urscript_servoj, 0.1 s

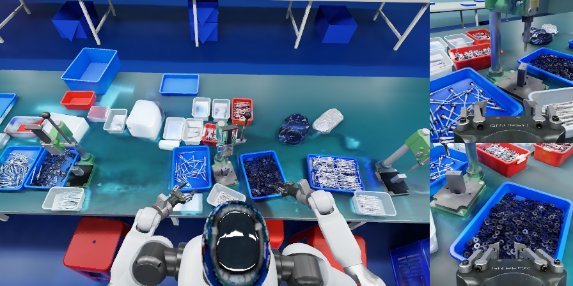R joints -82 35 35 115 31 -41 -32, 445 -264 122, 57 46 -68, 63 -77 1, 24. L joints 107 -57 -45 -131 -25 29 23, 394 178 159, 75 -50 -44, -55 -83 1, 60. Camera -101 36 1273, 57 3 -82, 5 -100 1
servoj([-1.4384, 0.6099, 0.6072, 2.0108, 0.5484, -0.7225, -0.5594]) # right
rq_move(194) # right
servoj([1.8601, -1.0031, -0.7910, -2.2939, -0.4397, 0.5055, 0.3977]) # left
rq_move(104) # left

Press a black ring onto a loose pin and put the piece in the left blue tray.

servoj([-1.1471, 0.5636, 0.3062, 1.8589, 0.5529, -0.6892, -0.5872]) # right
rq_move(198) # right
servoj([1.6593, -0.9637, -0.5863, -2.1953, -0.4191, 0.4726, 0.3881]) # left
rq_move(106) # left
